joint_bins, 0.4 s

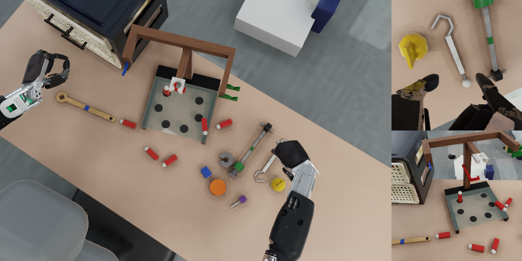R joints -63 -63 40 -51 41 -50 19, 464 -409 74, 20 9 -97, 54 82 19, 51, tips 23 10 163, 10 71 151, -2 34 79, -16 33 80, -26 24 71. L joints -37 48 -29 -88 8 33 27, 494 285 95, 80 -16 -58, 56 54 63, 0, tips -24 39 155, -10 47 144, 2 34 81, 17 32 80, 27 23 72. Camera 226 -231 1097, 21 8 -97, 39 -92 1

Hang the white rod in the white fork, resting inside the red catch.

111 132 169 130 201 126 64 140 128 128 128 128 128 128 128 128 128 128 128 128 128 128 128 128 128 128 128 128 128 128 0 128 128 128 128 128 128 128 128 128 128 128 128 128 128 128
